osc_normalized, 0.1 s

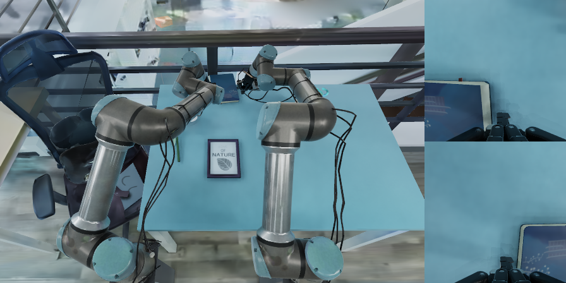R 852 -148 27, 17 27 -95, -16 96 24, 0. L 828 43 26, 22 -23 -95, -7 97 -25, 1. Camera -99 20 1012, 54 0 -84, 0 -100 0

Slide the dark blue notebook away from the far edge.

[0.000, 0.000, 0.000, 0.000, 0.000, 0.000, 0.99, 0.000, 0.000, 0.000, 0.000, 0.000, 0.000, 1.00]
